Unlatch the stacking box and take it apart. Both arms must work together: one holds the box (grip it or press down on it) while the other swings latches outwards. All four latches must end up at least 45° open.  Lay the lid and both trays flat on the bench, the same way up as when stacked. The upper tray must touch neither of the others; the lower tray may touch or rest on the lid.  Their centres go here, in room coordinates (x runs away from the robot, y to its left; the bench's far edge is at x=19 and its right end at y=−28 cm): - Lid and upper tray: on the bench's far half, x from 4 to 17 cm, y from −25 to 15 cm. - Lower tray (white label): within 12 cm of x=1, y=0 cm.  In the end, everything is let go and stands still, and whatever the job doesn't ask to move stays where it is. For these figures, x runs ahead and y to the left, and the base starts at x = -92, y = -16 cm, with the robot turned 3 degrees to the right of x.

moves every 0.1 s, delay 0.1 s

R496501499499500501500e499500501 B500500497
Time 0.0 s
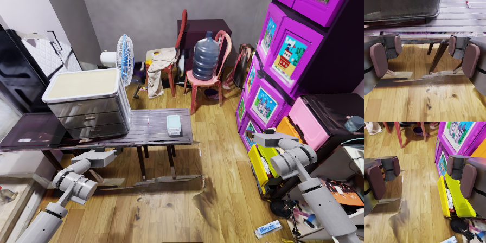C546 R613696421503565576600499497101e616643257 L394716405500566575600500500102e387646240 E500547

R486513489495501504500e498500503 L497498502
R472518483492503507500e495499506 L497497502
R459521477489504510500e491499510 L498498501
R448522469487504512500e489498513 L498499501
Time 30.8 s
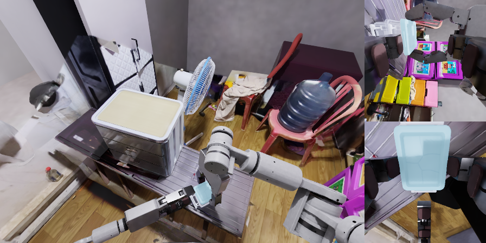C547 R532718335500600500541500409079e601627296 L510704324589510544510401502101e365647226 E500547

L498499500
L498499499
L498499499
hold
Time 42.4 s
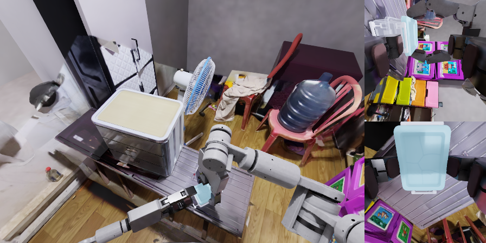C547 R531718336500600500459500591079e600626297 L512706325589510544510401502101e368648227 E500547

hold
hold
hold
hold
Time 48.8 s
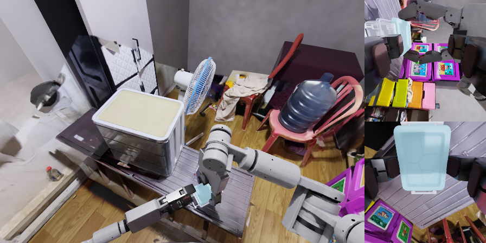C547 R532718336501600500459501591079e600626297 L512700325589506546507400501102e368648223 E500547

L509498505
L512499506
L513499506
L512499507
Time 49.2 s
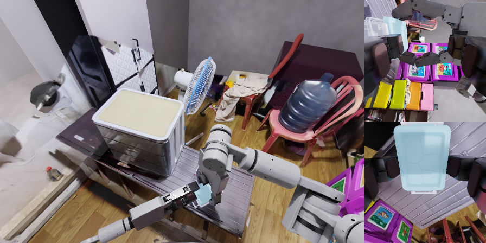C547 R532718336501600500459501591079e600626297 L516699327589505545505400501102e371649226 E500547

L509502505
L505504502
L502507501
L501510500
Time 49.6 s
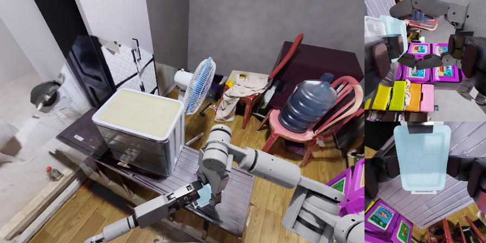C547 R532718336501600500459501591079e600626297 L519700329589505545505400501101e374650228 E500547

L500510500
L500510500
L497507499
L494504498501500500506
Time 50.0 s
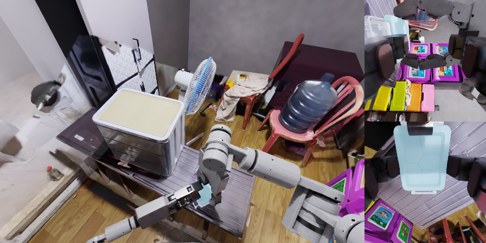C547 R532718336501600499460501591079e600626297 L520702329589504545504400500094e376650229 E500547

L488505498501499501505
L489505496
L491507495499500500505
L492508495500500500505
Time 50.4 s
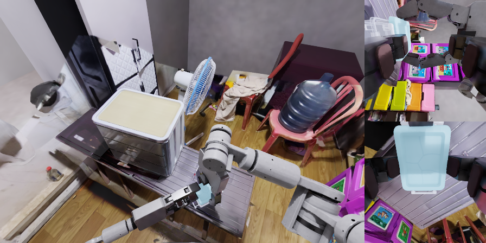C547 R532718336501600500459501591079e600626297 L516703327589504546504400499095e375650228 E500547

L495506498500500501505
L496505499499500501505
L496505498500500500506
L493502496500500500506
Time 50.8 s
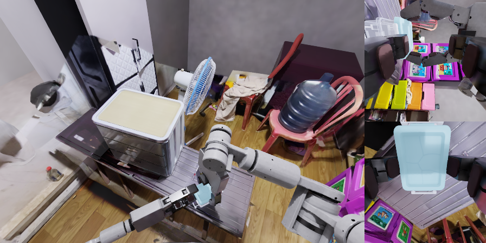C547 R532718336501600500459501591079e600626297 L514704326589504545504400500094e373650227 E500547

L490497495500500501506
L488495494
L489493495
L489493495
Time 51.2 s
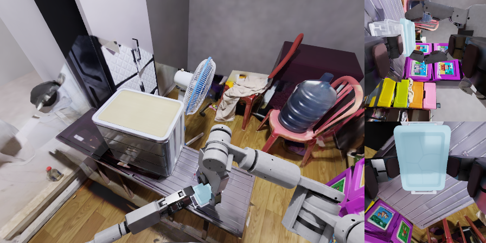C547 R532718336501600500459501591079e600626297 L510705324589505546506400500102e370648225 E500547

L492495496
L497499498
hold
hold
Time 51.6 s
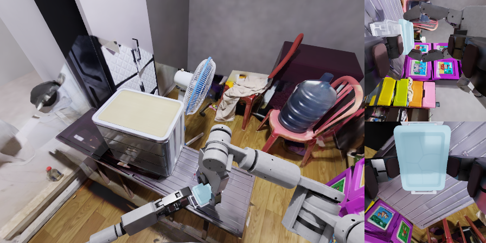C547 R532718336501600500459501591079e600626297 L507703323589505546506400500102e367647223 E500547

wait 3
L505497502499500501500
L510494504498500502500
L511491504498500502500
L511492504499500503500
L511492504499499503500
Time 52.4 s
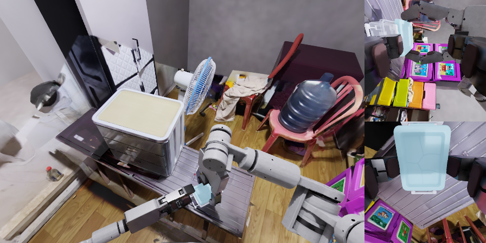C547 R532718336501600500459501591079e600626297 L511701325588509546509400503102e367647223 E500547

L507494502
L508497502
L511499505
L513500506
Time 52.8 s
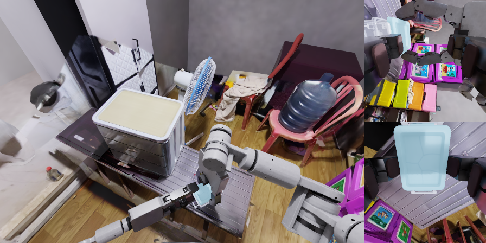C547 R532718336501600500459501591079e600626297 L515699326588511546511401504102e368647222 E500547

L511499505
L506501503
L504504502
L502507501
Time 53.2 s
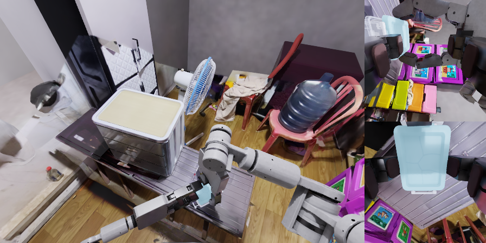C547 R532718336501600500459501591079e600626297 L518700328588512546511401504101e371649224 E500547

L501509500
L500509500
L500508500
L498506499
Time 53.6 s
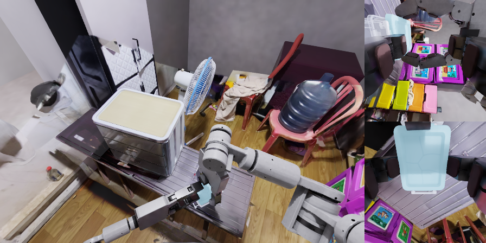C547 R532718336501600499459501591079e600626297 L519702328588511546510401503096e373649225 E500547

L495505498
L494506497500500501505
L494507498
L495508498500500500505
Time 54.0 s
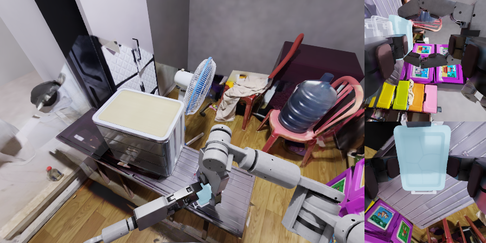C547 R532718336501600500459501591079e600626297 L518703327588510546510401503095e373649225 E500547

L495508497500500500505
L495508498499500501506
L496508498499500501507
L492503498500500501507
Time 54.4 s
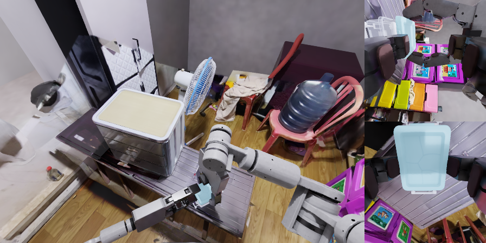C547 R532718336501600499459501591079e600626297 L516705326588511546510401503095e372649224 E500547

L490495495
L489493495
L489493495
L489493495
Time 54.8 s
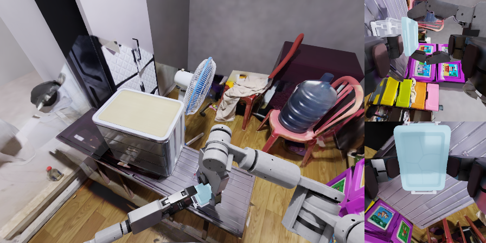C547 R532718336501600500459501591079e600626297 L512705324588512546512401504102e368647223 E500547

L489493494
L494497496
hold
hold
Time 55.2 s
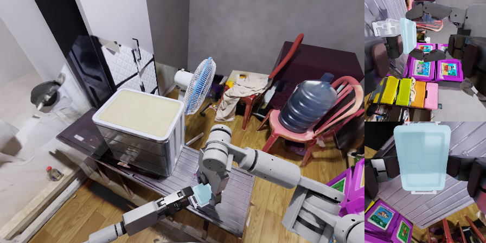C547 R532718336501600500459501591079e600626297 L508703322588512546512401504102e365646220 E500547

hold
hold
hold
hold
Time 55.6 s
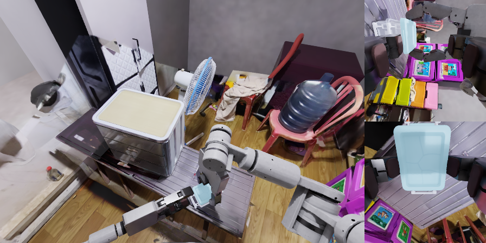C547 R532718336501600500459501591079e600626297 L508703322588512546512401504101e365646220 E500547

hold
hold
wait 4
R500494500
R500488500
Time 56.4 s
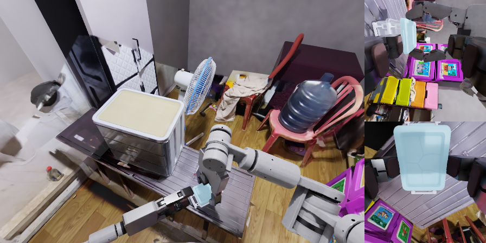C547 R532718335501600499459501591079e600626297 L508703322588512546512401504101e365646220 E500547

R500486500
R499486501
R499486501
R500492500
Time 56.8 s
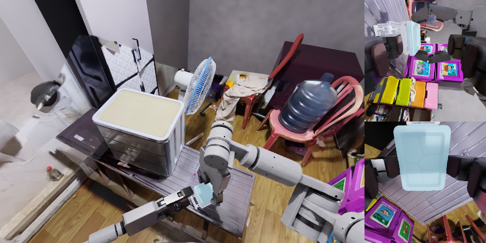C547 R533713335502600498459502591079e600625298 L508703322588512546512401504101e365646220 E500547

hold
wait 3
R500500502500499500490e501500501
R503501507500496500490e502498502
R506503513500493500490e503496504
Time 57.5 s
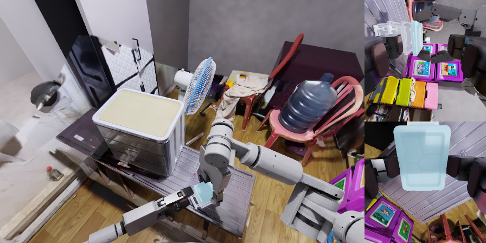C547 R533711335501600499458502591079e600625299 L508703322588512546512401504101e365646220 E500547

R509503518500491500490e503494506
R512503523500488500490e504492508
R513503527500486500490e504489510
R516503530500486500490e504488511
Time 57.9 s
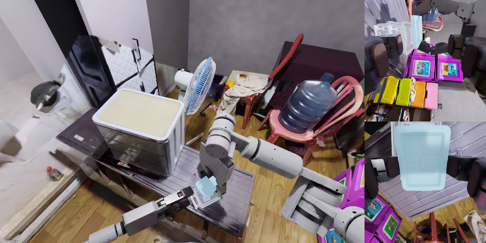C547 R536713344501600499443502582079e601622302 L508703322588512546512401504101e365646220 E500547

R518502532500485500490e504488511
R519501533500485500490e504487511
R519500533500486500490e504487511
R519499532501486501490e504487510
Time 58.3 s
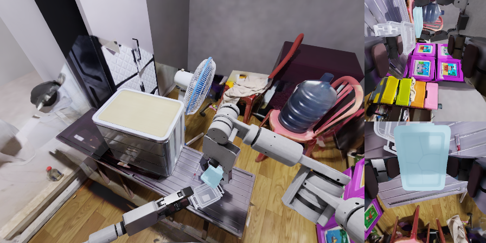C547 R543714357502600499425502566079e603617306 L508703322588512546512401504101e365646220 E500547

R517498530501487501490e505489508
R516498526501489500490e503489508
R513497522501491501490e503491506
R511498517500494501490e502494504
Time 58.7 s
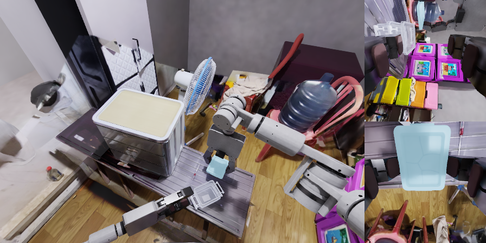C547 R550713369500600501413500550079e605612310 L508703322588512546512401504101e365646220 E500547

R507499509500497500490e501496503
R502499503e501498501
hold
hold
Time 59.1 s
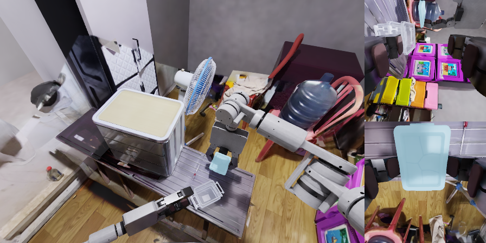C547 R553713373500600500412500547079e605611310 L508703322588512546512401504101e365646220 E500547

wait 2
R499522501e496506496
R499561501e487516489
R502567497e485518487
R503533495e493509493
R501506498
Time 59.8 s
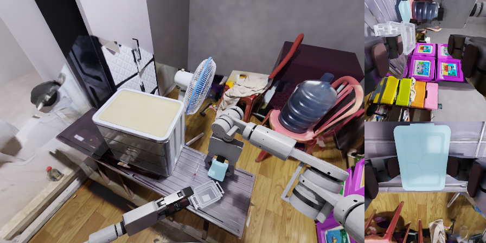C547 R553733373500600500412500547079e601615307 L508703322588512546512401504101e365646220 E500547

R500500500
hold
hold
R500500500500500500531
R500500500500500500531
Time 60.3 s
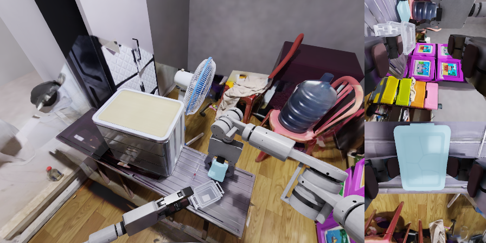C547 R553733373500600501411500546079e601615307 L508703322588512546512401504101e365646220 E500547

R500500500500500500531
hold
hold
hold
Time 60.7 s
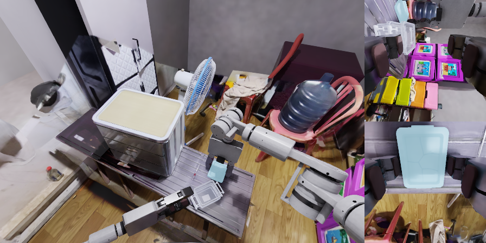C547 R553733373500600501411500546101e601615307 L508703322588512546512401504101e365646220 E500547

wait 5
R499488500e503498502
R498460500e508492506
R499439501e512488509
R501449503e509490508
R500478503e504496503
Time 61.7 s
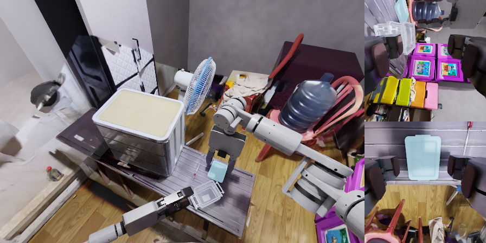C547 R552716373500600501411500546101e603612309 L508703322588512546512401504101e365646220 E500547

R499496501
hold
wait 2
R499500498e500502499
R495501491500503500500e499505497
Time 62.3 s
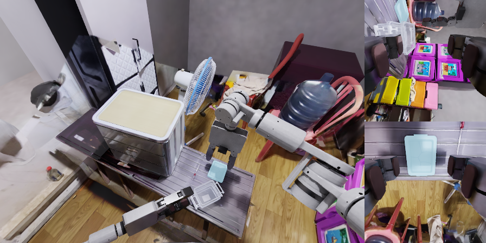C547 R551712374499600501411499546101e604611310 L508703322588512546512401504101e365646220 E500547

R489501482499507499500e496508494
R485501475499509499500e493511492
R481500470499511499500e493514489
R479498466499513499500e491516487
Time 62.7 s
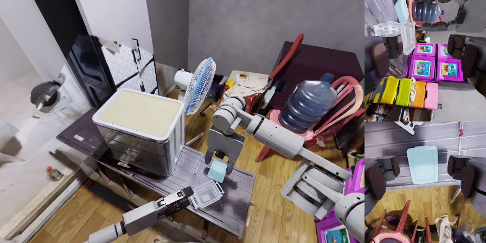C547 R548713365502600500418501557101e602615307 L508703322588512546512401504101e365646220 E500547

R478496464500514500500e491518485
R478495463500515500500e491518484
R479494464500516500500e490517484
R481492467501516501500e491516483
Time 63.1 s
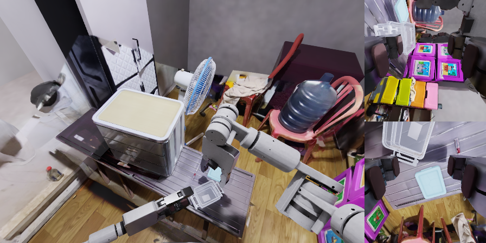C547 R540711350503600499434502575101e598622301 L508703322588512546512401504101e365646220 E500547

R484491470501515501500e492515484
R486492474501514501500e492512485
R488493479501512501500e493510487
R492494484500509501500e495507490
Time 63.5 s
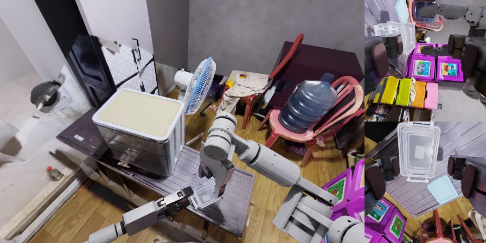C547 R534707338501600501453500588101e595628295 L508703322588512546512401504101e365646220 E500547

R495496491500505501500e497504494
R498499497e499502498
hold
hold
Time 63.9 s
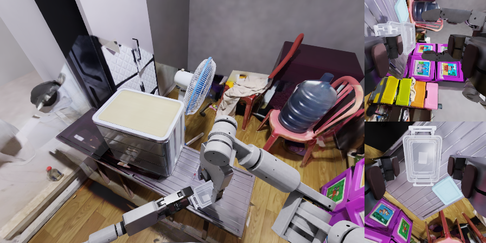C547 R532706334500600501459499591101e594630293 L508703322588512546512401504101e365646220 E500547

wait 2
R501506501500503500500
R501511502500505500500
R502513502500505500500
R503513502500505500500
